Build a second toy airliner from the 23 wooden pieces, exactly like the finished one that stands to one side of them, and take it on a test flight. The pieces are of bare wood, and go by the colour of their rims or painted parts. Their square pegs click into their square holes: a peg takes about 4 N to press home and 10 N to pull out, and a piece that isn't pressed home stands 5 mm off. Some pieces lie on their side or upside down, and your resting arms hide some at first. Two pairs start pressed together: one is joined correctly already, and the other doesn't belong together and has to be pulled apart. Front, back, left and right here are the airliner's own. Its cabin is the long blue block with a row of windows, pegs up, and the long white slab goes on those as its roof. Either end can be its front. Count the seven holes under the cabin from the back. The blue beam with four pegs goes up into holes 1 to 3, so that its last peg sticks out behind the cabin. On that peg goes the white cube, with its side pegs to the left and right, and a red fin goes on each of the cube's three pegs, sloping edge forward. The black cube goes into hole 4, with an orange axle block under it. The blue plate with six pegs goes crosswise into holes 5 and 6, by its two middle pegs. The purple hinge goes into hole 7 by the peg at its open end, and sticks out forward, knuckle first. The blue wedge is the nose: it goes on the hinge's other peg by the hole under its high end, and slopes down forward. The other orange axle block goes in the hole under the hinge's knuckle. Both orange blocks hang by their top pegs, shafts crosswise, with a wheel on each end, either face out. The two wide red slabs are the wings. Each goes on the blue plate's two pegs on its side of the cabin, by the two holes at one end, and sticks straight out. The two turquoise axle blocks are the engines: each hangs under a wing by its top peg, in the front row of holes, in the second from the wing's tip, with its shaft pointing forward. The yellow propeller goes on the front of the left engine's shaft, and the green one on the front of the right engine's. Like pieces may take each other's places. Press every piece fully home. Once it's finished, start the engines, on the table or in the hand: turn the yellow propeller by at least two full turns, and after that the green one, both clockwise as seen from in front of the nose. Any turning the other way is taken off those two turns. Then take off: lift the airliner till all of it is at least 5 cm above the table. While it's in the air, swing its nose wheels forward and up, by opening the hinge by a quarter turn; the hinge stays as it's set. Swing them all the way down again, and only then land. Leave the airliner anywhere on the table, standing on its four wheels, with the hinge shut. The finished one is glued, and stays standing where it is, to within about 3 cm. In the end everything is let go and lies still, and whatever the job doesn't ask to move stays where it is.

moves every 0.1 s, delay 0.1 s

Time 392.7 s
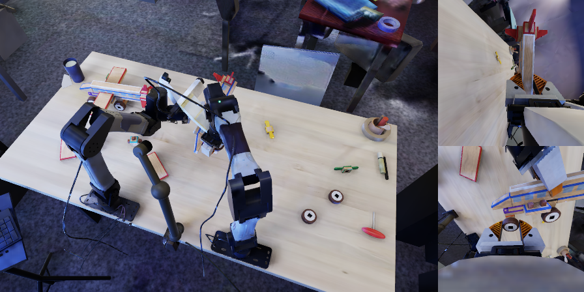C558 R506715385493598520556487582051 L502713422597515520520406474031

R502501500
hold
R502501500
R502501500
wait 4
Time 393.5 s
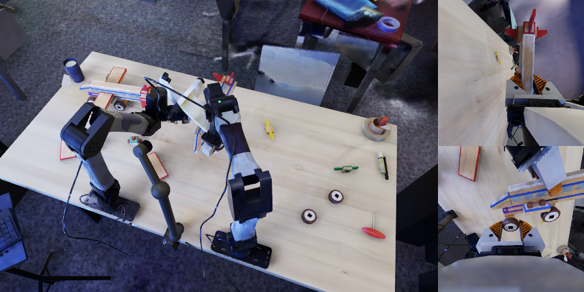C558 R507715385494598521556486581051 L502713422597515520520406474031

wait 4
R499499499499500501490
R499499498
R498502499498500501490
R498504500497500501490
R498507500496500501490
R498510500495500500490
R498510500495500500490
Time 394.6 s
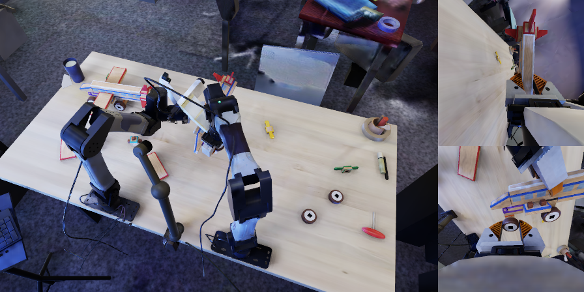C558 R507716385494598520556486581051 L502713422597515520520406474031

R498509500495500500490
R498507500496500501490
R498505500497500501490
R498505500497500501490
